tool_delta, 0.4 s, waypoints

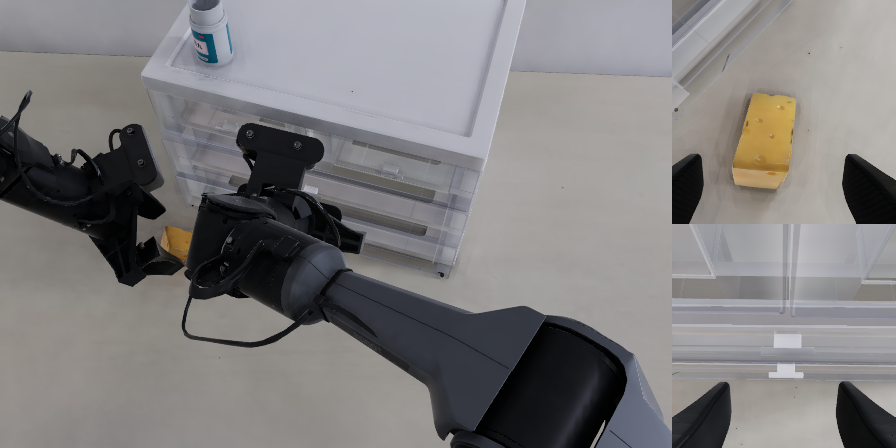R -40 596 387, 19 77 61, 95 1 -30, 55. L -200 644 388, 46 87 17, 38 -3 -93, 74. Camera 706, 0 85 53, 100 0 0

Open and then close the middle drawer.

R517501514501499500501 L496493537503500502499
